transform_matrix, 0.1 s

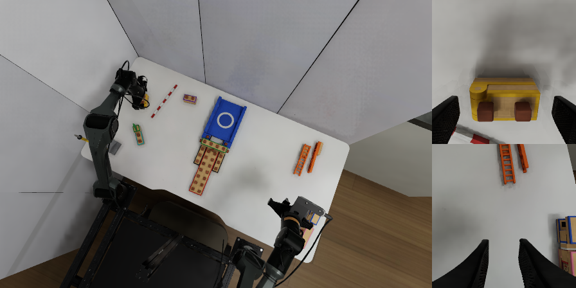R 251 -352 235, 53 -7 -85, -12 -99 0, 28. L 443 442 37, 1 0 -100, 93 36 1, 89. Camera 153 -96 1151, 20 10 -97, 42 -91 0
right matrix: 0.840 -0.120 0.530 0.251 -0.100 -0.993 -0.067 -0.352 0.534 0.004 -0.846 0.235; gripper: 0.028
left matrix: -0.360 0.933 0.013 0.443 0.933 0.360 -0.005 0.442 -0.009 0.010 -1.000 0.037; gripper: 0.089

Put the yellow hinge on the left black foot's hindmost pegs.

right matrix: 0.840 -0.120 0.529 0.251 -0.101 -0.993 -0.066 -0.352 0.533 0.002 -0.846 0.235
left matrix: -0.359 0.933 0.005 0.442 0.933 0.359 -0.008 0.441 -0.009 0.001 -1.000 0.026; gripper: 0.090
